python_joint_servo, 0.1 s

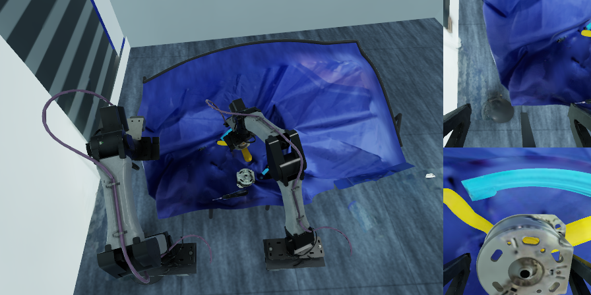R joints 19 131 102 -49 0 -12, 459 -67 46, 20 8 -98, 52 -85 4, 90. L joints 12 74 90 -78 6 11, 276 271 310, 47 -1 -88, -1 -100 0, 90. Camera -129 33 992, 51 -2 -86, -5 -100 -1
right.servo_j([0.336, 2.281, 1.781, -0.857, -0.003, -0.217])
right.gripper.move(0.090)
left.servo_j([0.206, 1.292, 1.566, -1.365, 0.106, 0.194])
left.gripper.move(0.090)

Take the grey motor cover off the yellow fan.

right.servo_j([0.335, 2.284, 1.788, -0.867, -0.005, -0.216])
right.gripper.move(0.085)
